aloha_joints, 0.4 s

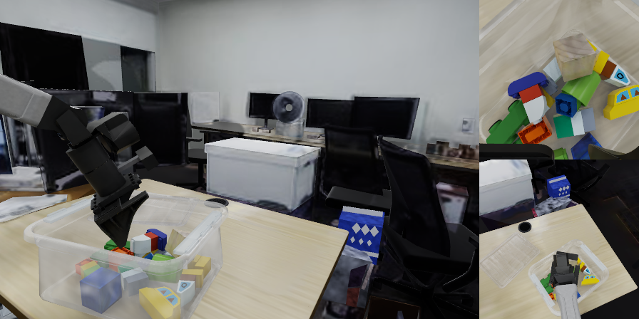R joints -10 97 69 -36 9 15, 360 -80 107, 41 -23 -88, -46 -89 1, 73. Camera 75 -589 401, 79 57 -23, 60 -80 3
[-0.180, 1.691, 1.207, -0.620, 0.148, 0.257, 0.99]

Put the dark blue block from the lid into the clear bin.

[-0.179, 1.647, 1.472, -0.899, 0.148, 0.258, 0.99]
